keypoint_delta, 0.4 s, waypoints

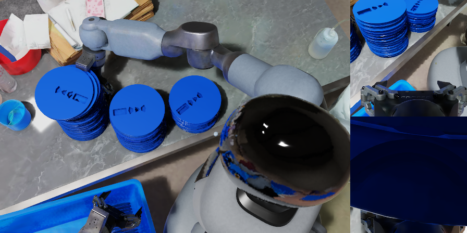R -300 1306 524, -16 90 -40, -93 -1 36, 103. L -145 1155 145, 28 79 55, 90 0 -44, 103. Camera 1311, 0 94 33, 100 0 0

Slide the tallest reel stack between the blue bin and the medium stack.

R475501438529500519515502469 L500500500500500500500500500
